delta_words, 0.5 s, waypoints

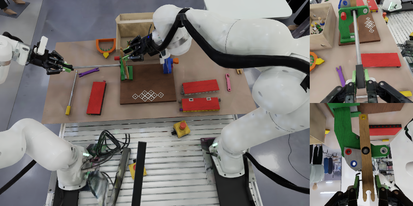R -143 686 581, -87 49 -6, 6 0 -100, 38. L -446 763 562, 77 64 3, 4 0 -100, 17. Camera 939, -1 90 43, 100 1 0

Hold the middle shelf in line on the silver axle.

R right 148 up 8 near 10 tipaway 1 ccw 1 tipright 7 open 6 L right 0 tipaway 0 close 17
